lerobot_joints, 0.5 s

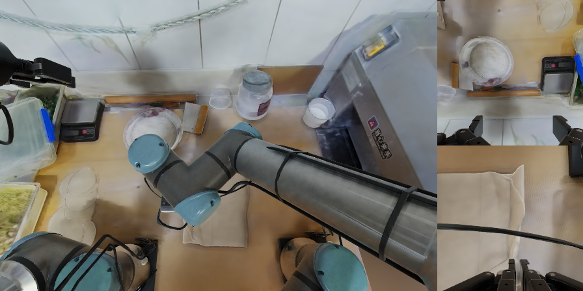R joints 134 -87 123 -121 -94 46, 224 89 103, -1 -11 -99, 3 99 -11, 9. L joints 72 -125 111 -104 -83 -15, 380 333 431, 47 -1 -88, 2 100 -1, 88. Camera 66 1 766, 43 -3 -90, -3 -100 1
{"right_j1.pos": 133.5, "right_j2.pos": -87.4, "right_j3.pos": 122.8, "right_j4.pos": -120.8, "right_j5.pos": -94.1, "right_j6.pos": 45.7, "right_grip.pos": 11, "left_j1.pos": 72.3, "left_j2.pos": -125.2, "left_j3.pos": 111.5, "left_j4.pos": -103.7, "left_j5.pos": -82.7, "left_j6.pos": -15.0, "left_grip.pos": 100}

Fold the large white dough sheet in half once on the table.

{"right_j1.pos": 134.5, "right_j2.pos": -85.9, "right_j3.pos": 122.0, "right_j4.pos": -121.3, "right_j5.pos": -94.5, "right_j6.pos": 46.7, "right_grip.pos": 0, "left_j1.pos": 72.3, "left_j2.pos": -125.2, "left_j3.pos": 111.5, "left_j4.pos": -103.7, "left_j5.pos": -82.7, "left_j6.pos": -15.0, "left_grip.pos": 100}
